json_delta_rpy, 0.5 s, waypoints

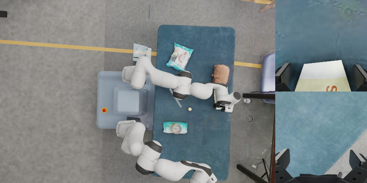R 531 -484 302, 1 0 -100, 65 -76 0, 85. L 765 37 12, -1 -37 -93, -100 1 1, 85. Camera -56 107 2014, 3 0 -100, 99 11 3

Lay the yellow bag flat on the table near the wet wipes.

{"right": {"position": {"x": 0.0, "y": -0.1, "z": 0.0}}, "left": {"position": {"x": -1.2, "y": -0.2, "z": 0.4}, "grip": 0.74}}
